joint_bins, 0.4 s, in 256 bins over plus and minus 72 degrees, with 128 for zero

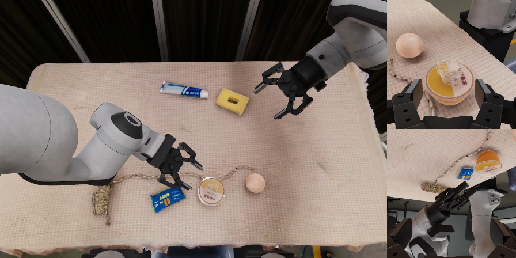R joints -27 21 13 -109 35 83 -10, 467 -205 239, -45 74 -50, -86 -52 0, 85. L joints 22 15 -34 -149 -60 120 112, 286 -3 106, -42 -76 -50, -87 49 -1, 58. Camera 157 -12 828, 37 1 -93, 1 -100 -1

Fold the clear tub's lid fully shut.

128 128 128 128 128 128 128 255 134 112 133 131 136 108 121 254
